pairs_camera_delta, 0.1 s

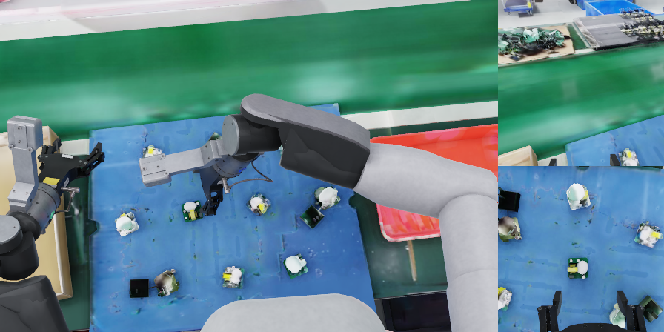R -88 43 1019, -34 35 87, -19 -93 30, 70. L -314 -34 993, 13 -58 81, 99 13 -7, 70. Camera 1085, 0 -31 -95

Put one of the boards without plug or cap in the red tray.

R: position x=+0 y=+1 z=+7 rotation rx=+0.1 ry=+0.3 rz=-0.5
